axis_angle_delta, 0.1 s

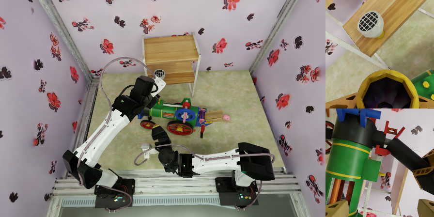R 209 75 232, 95 29 -9, 2 23 97, 60. L 366 106 313, 77 -20 -61, -54 -72 -44, 38. Camera -129 44 961, 53 1 -85, -1 -100 -2

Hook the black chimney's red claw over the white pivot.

right position: 0.0 0.0 0.0; rotation: 0.65 -0.76 -0.03 0.1; gripper: 6.1
left position: 0.2 0.6 0.0; rotation: -0.95 0.25 -0.19 5.3; gripper: 0.0
